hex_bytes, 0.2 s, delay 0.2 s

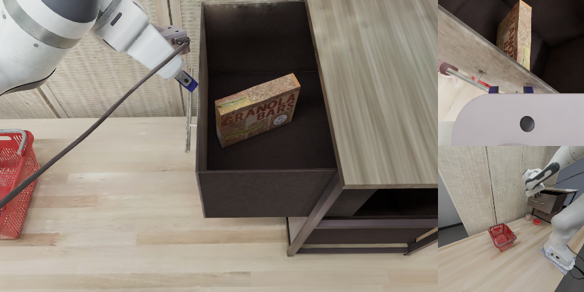R -66 457 407, 65 74 -17, 38 -51 -77, 35. Camera 868, -1 86 51, 100 2 0

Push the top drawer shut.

8D687C8D98028017F7919
